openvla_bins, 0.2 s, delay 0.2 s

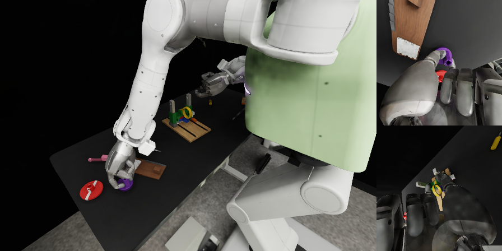R 55 -183 873, -70 -11 71, 65 -50 57, 28, tips -46 -77 197, -44 -113 198, -24 -79 96, -4 -83 91, 16 -88 80. L -220 199 620, 21 87 44, -58 48 -66, 18, tips -42 81 194, -42 107 195, -25 76 99, -5 79 94, 14 82 85. Camera 564, 0 -82 -57

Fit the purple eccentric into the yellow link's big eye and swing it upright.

128 128 128 128 128 128 81 128 128 128 128 128 128 128 128 128 128 128 128 128 128 128 129 130 129 128 128 128 0 128 128 128 128 128 128 128 128 128 128 128 128 128 128 128
